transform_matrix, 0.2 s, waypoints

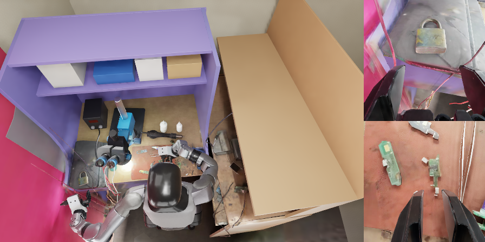R 248 32 24, -10 48 -87, 99 15 -3, 18. L 53 449 64, 87 23 -44, 26 -97 1, 57. Camera -181 -48 1204, 50 -1 -87, -1 -100 0
right matrix: -0.118 0.987 -0.105 0.248 0.863 0.154 0.482 0.032 0.492 -0.034 -0.870 0.024; gripper: 0.018
left matrix: 0.421 0.257 0.870 0.053 0.118 -0.966 0.228 0.449 0.899 0.007 -0.437 0.064; gripper: 0.057

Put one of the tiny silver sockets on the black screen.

right matrix: -0.121 0.989 -0.080 0.254 0.861 0.145 0.488 0.032 0.494 -0.010 -0.869 0.023; gripper: 0.017
left matrix: 0.419 0.256 0.871 0.053 0.116 -0.967 0.229 0.449 0.900 0.005 -0.435 0.064; gripper: 0.058
